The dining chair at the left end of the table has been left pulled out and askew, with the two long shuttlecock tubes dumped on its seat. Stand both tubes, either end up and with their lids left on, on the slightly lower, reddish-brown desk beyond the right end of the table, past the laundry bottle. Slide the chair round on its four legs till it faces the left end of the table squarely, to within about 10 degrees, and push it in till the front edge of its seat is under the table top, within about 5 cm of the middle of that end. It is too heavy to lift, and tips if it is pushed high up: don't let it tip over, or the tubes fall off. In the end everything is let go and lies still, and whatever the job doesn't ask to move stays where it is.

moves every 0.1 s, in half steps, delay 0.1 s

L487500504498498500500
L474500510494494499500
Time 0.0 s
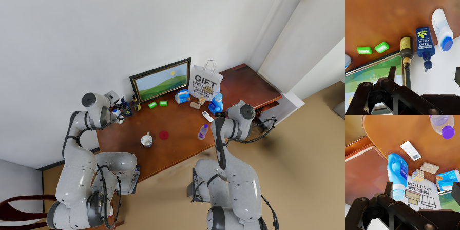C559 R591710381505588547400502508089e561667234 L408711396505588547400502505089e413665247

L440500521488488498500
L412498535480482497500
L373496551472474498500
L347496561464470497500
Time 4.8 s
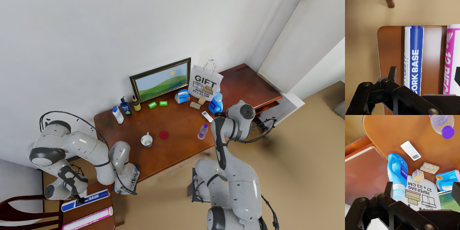C559 R591710381505588547400502508089e561667234 L339825272514599504532500405089e361661313

L484642496
L484640496
L484626496
L484612496
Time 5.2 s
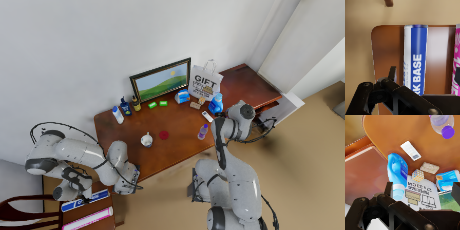C559 R591710381505588547400502508089e561667234 L340844271515599505532500405089e348677307

L482586497
L482564497
L482538499
L484518500
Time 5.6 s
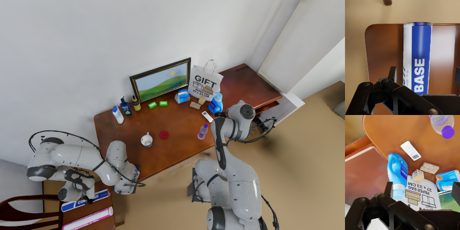C559 R591710381505588547400502508089e561667234 L340857271515599505532499405089e341689303

L486506502
L486500502
L488498502
L490498502
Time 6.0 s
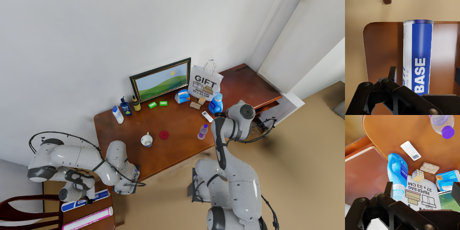C559 R591710381505588547400502508089e561667234 L339858271515599504532499405089e340691302

L491498503
L493498503
L496498501
hold
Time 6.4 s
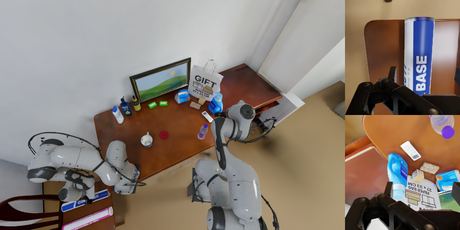C559 R591710381505588547400502508089e561667234 L338858271514599505532500405089e340691301

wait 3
L490506497500500502500
L479514493499500504500
L454534483497500510500
L435552474496500512500
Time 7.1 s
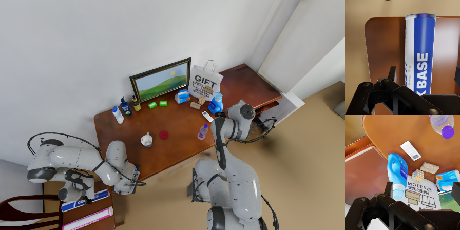C559 R591710381505588547400502508089e561667234 L335859270511599504532500405089e340692300

L424570466494500513500
L417584459494500515500
L425592462494500513500
L432596467494500511500
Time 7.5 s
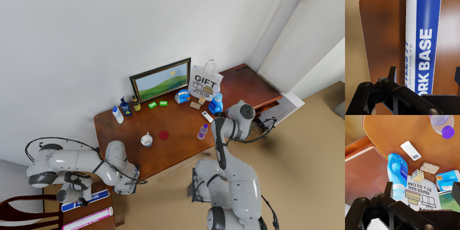C559 R591710381505588547400502508089e561667234 L324865267504600502532501405089e339698296

L447600474495500507500
L461602480
L470602485
L476600488
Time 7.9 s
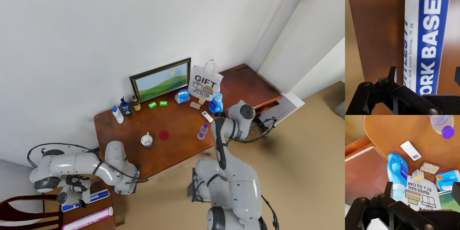C559 R591710381505588547400502508089e561667234 L316876263500600501532501405089e337710292

L481586489
L483572489
L489550490
L493532491
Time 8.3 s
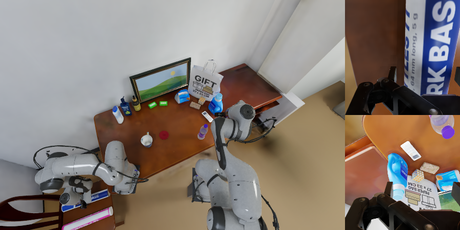C559 R591710381505588547400502508089e561667234 L313887262499600501532501405089e336720292

L499520494
L501514496
L503514496
L504512499
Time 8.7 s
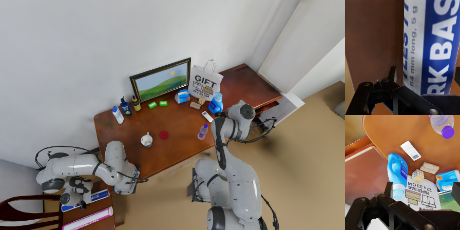C559 R591710381505588547400502508089e561667234 L312888261499600500532500405089e336723293

L506510501
L504506503
hold
hold
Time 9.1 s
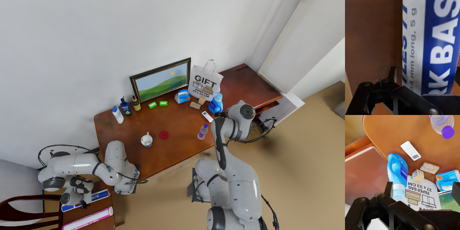C559 R591710381505588547400502508089e561667234 L313890262500600499531499405089e336724294

hold
hold
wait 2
L500498500502500500466
L500498500502500500466
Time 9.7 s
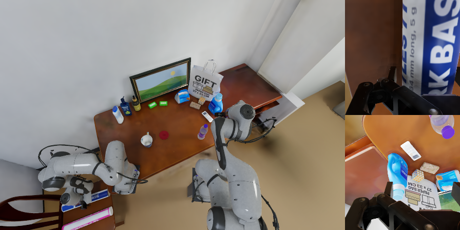C559 R591710381505588547400502508089e561667234 L313890262500600500531500405088e336725295

L500498500502500500469
L500498500500500500479
L500498500500500500487
L500498500500500500488
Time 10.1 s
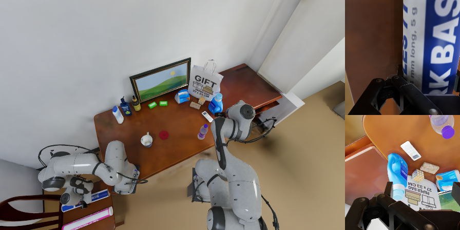C559 R591710381505588547400502508089e561667234 L313890261500600500531500405068e336724295

L500498500500500500488
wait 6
L500484500
L500470500
L502442502
L504416503
L506384503
L510360503
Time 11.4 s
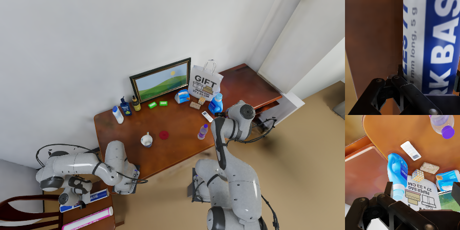C559 R591710381505588547400502508089e561667234 L312884261499600500532500405068e336719295

L513332506
L516312513
L519298519
L520290527
